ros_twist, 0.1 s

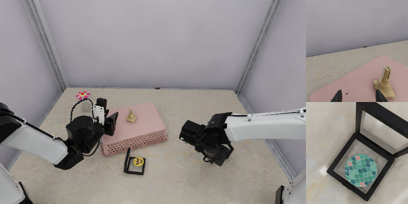R 223 -233 72, 43 -32 -84, -64 -76 -4, 61. L 347 176 159, 95 -32 -7, -32 -95 0, 42. Camera -170 11 650, 77 -1 -64, 0 -100 2

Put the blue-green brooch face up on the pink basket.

right_twist: {linear: {x: -0.005, y: 0.001, z: -0.002}, angular: {x: -0.02, y: 0.01, z: 0.00}}
right_gripper: {position: 0.062}
left_twist: {linear: {x: 0.000, y: 0.000, z: 0.000}, angular: {x: 0.00, y: 0.00, z: 0.00}}
left_gripper: {position: 0.043}
